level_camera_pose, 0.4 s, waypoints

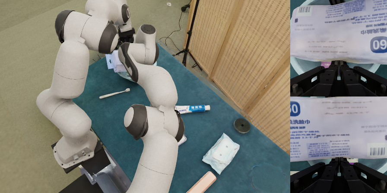R -58 981 833, -21 96 17, 96 17 22, 1. L -98 981 954, 16 95 -29, -95 7 -29, 1. Camera 1109, 0 85 53, 100 0 0
R486745458479596517596517522001 L475745489516595471405507471001

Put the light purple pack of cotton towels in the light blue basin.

R486742451479596518597517519055 L476741496517594470405508471055
